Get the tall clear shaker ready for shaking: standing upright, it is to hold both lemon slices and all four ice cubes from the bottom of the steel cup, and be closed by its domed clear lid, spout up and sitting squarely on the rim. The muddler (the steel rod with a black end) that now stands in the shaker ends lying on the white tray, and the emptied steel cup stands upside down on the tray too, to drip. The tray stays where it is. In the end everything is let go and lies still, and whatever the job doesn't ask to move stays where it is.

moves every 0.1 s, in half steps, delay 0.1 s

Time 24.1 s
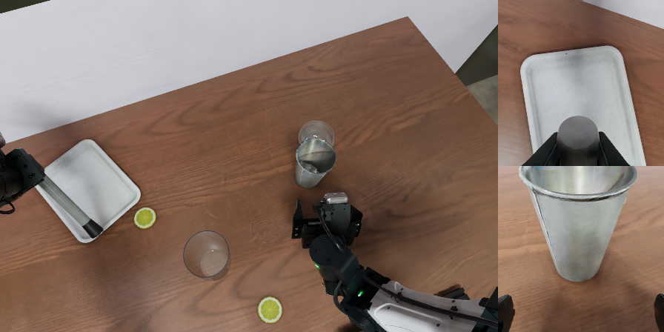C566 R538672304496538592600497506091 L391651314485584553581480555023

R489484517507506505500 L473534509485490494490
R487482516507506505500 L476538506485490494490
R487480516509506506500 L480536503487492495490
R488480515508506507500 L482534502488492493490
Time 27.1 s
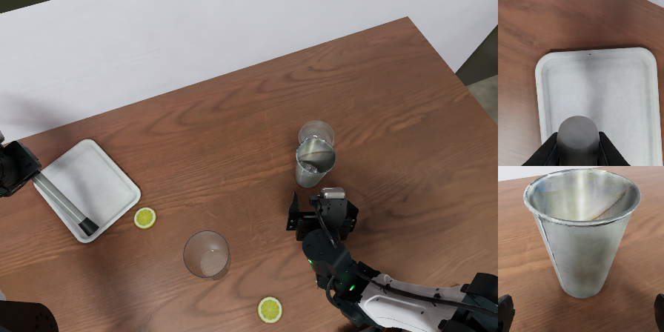C566 R536669307499535594600500501091 L384660317485591539576485564023

L510518508500500500500
L506514513
L503520510
L500518511
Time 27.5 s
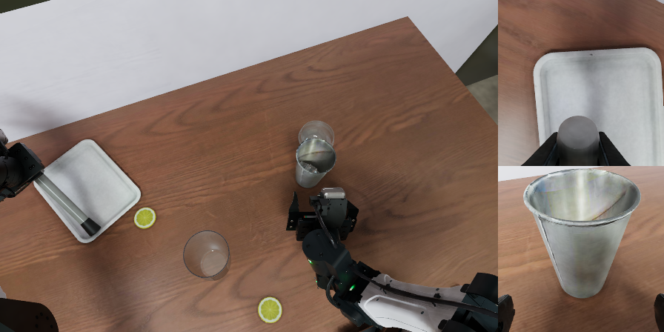C566 R536669307499535594600500501091 L384662318485591539575485564023

L497524512
L490532513
L483538515
L482546519
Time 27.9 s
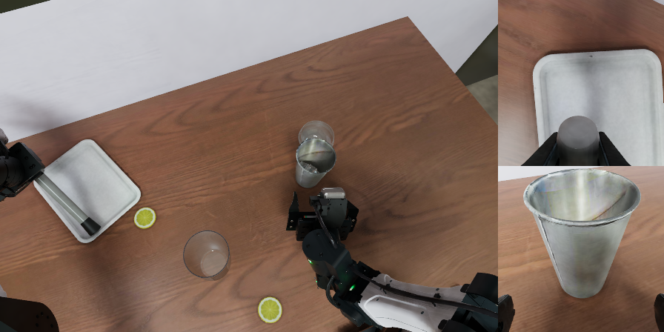C566 R536669307499535594600500501091 L384663318485591539575485564023

L486550520
L484554519
L483554517
L482556514
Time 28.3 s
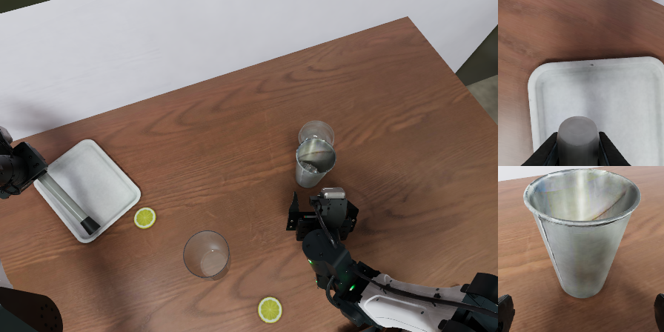C566 R536669307499535594600500501091 L382667321485591540575485564023

L482558512
L483560511
L484562509
L484564507
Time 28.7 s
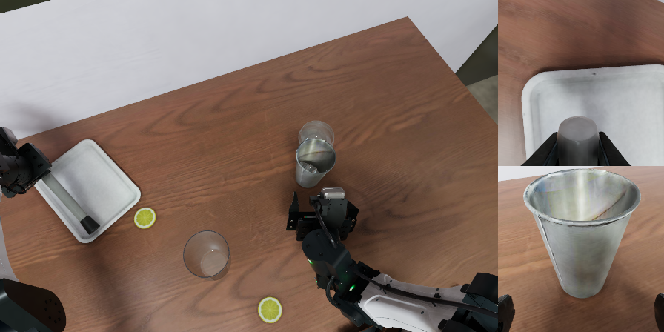C566 R536669307499535594600500501091 L380673323485590540575484564023

L485566505
L489554502
L490554498
L490556498
